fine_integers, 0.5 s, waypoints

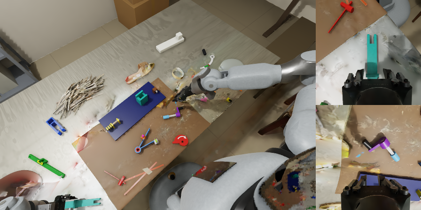R 465 -207 96, 37 34 -87, -46 87 15, 28. L 282 503 49, -15 -24 -96, -89 46 2, 50. Camera 138 129 960, 36 -24 -90, -55 -83 0
46520,-20709,9557,-5954,25969,3565,2761,28159,50334,4889,15021,-24594,1894,5024

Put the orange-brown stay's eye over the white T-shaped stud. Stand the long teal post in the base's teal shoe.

41707,-40641,8612,1363,27279,1817,2806,28247,50136,4885,14998,-24614,1941,5046
